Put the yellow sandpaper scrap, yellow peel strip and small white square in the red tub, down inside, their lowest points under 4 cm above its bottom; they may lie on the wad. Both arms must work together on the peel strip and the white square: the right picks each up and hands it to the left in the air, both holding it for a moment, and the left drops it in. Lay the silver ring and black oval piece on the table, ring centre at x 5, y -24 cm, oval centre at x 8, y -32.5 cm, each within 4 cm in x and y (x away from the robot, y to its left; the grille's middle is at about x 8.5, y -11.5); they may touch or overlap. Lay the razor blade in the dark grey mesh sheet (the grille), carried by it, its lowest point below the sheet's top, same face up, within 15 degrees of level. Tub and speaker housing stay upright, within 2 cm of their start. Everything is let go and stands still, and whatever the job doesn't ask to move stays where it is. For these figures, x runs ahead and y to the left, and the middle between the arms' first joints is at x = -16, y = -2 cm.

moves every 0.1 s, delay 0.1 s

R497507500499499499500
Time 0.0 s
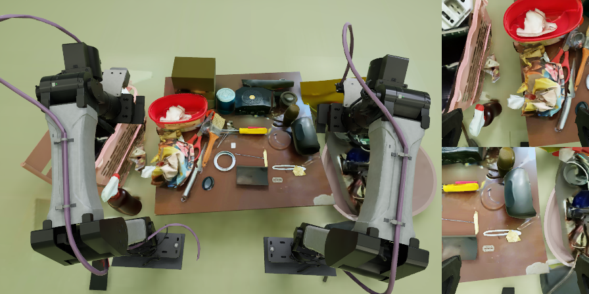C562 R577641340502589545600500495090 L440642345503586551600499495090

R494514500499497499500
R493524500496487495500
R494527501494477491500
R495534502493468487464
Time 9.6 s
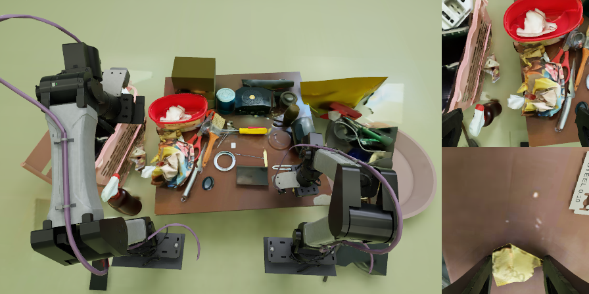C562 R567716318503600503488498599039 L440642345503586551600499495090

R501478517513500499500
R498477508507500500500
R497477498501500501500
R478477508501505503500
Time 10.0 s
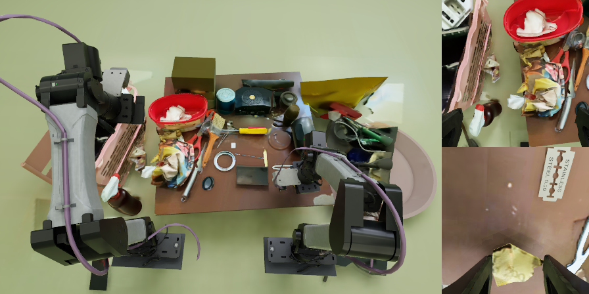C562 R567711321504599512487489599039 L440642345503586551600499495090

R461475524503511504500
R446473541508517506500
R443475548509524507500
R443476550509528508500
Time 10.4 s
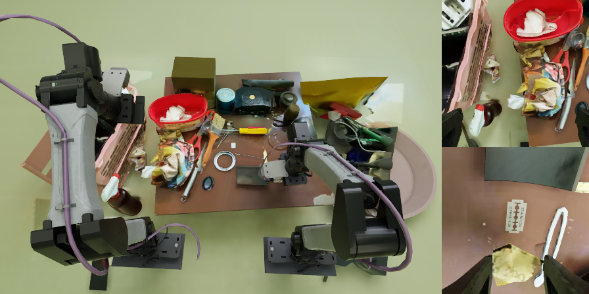C562 R551705330500599516492484598039 L440642345503586551600499495090

R444476553509529509500
R444474556509529511500
R443473557509529514500
R442473557509528515500
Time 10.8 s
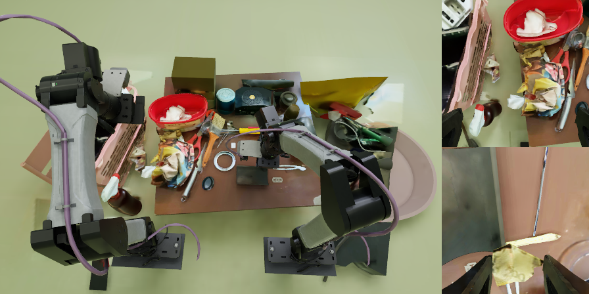C562 R532700345496598522514479597039 L440642345503586551600499495090

R441473557509526516500
R439472556509525516500
R439471557509525517500
R438472557508525517500
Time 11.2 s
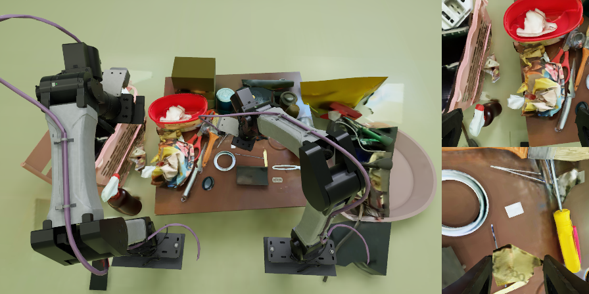C562 R511693363487594531539476589039 L440642345503586551600499495089

R439473557508525517500
R444478553507523517500
R449483548506521516500
R454488544504519516500
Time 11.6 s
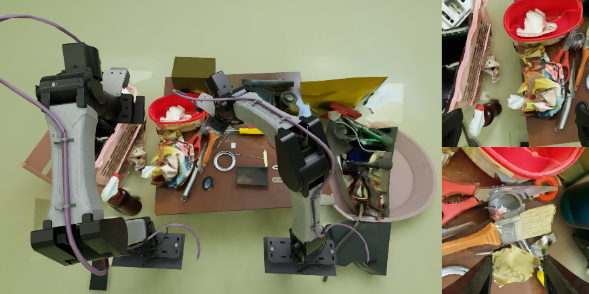C562 R492690378479590538557480579039 L440642345503586551600499495089

R455491544503518516500
R455494543502517517500
R455495542502515517500
R458497538501514517500
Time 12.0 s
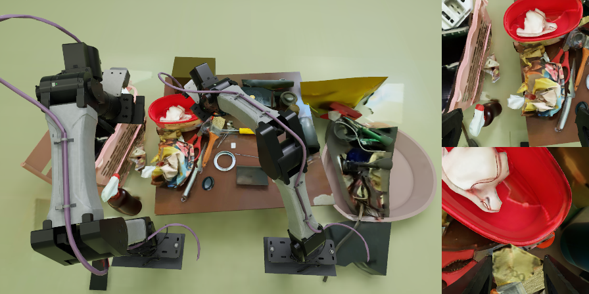C562 R481690390474587543569486571039 L440642345503586551600499495089

R460498534501512516500
R469496525500510513500
R477494519500508510500
R487492511500506507500
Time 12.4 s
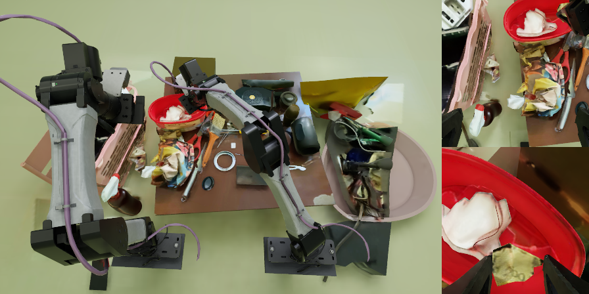C562 R471692399469583545577494564039 L440642345503586551600499495089

R493491507501504505500
R496492505501503504500
R496492505502502503500
R496492505502502503500
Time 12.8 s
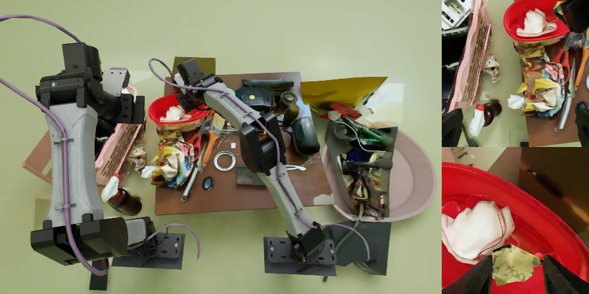C562 R470692399468583545578496562039 L440642345503586551600499495089

R496492506502502503500
R496492506502501503500
R496493505502501502500
R498496503
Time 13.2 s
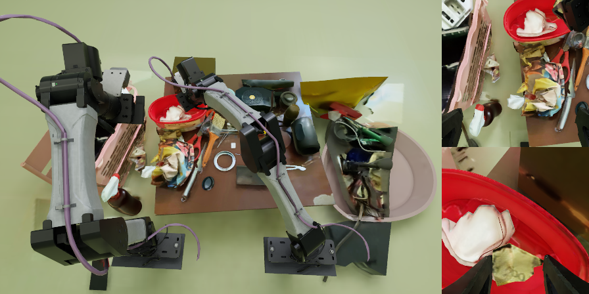C562 R469690400467582547579497561039 L440642345503586551600499495089

R499501502
R500503501
R500502501
hold
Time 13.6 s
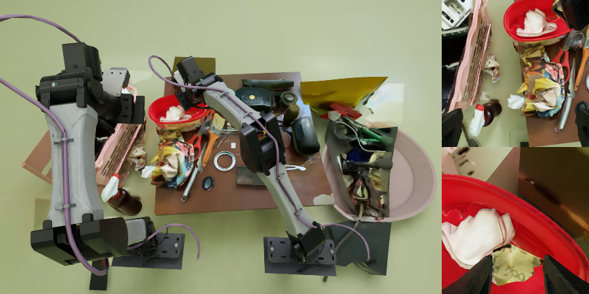C562 R469691400467582547579497561039 L440642345503586551600499495089

R500497501
R500498501
R500498501
hold
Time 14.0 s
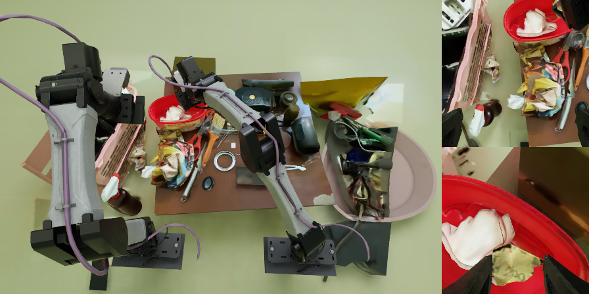C562 R469690400467582547579497561039 L440642345503586551600499495089

hold
R499506502
R498513504
R496524506
R495532507
R496528506
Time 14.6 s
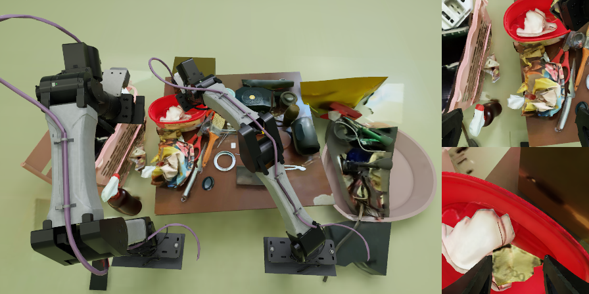C562 R468696402467582546579497561039 L440642345503586551600499495089

R497523504
R499514502
R500510500
R501509499500500500514
